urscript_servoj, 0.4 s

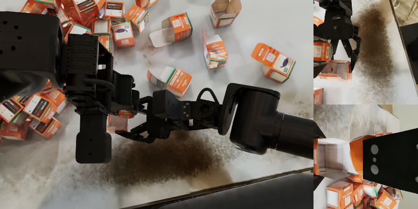R joints -25 -35 71 -96 -31 6 17, 355 86 59, 20 90 -39, 97 -23 -2, 47. L joints -74 43 -90 -106 -19 -38 -70, 353 68 177, -4 -20 -98, 21 96 -20, 28. Camera 164 41 828, 27 -6 -96, -20 -98 0
servoj([-0.4384, -0.6080, 1.2464, -1.6747, -0.5373, 0.0991, 0.2940]) # right
rq_move(143) # right
servoj([-1.2882, 0.7521, -1.5697, -1.8418, -0.3367, -0.6707, -1.2207]) # left
rq_move(189) # left

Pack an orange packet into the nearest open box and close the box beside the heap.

servoj([-0.4391, -0.6061, 1.2507, -1.6730, -0.5338, 0.0972, 0.2956]) # right
rq_move(247) # right
servoj([-1.2829, 0.7529, -1.5716, -1.8358, -0.3412, -0.6779, -1.2125]) # left
rq_move(255) # left
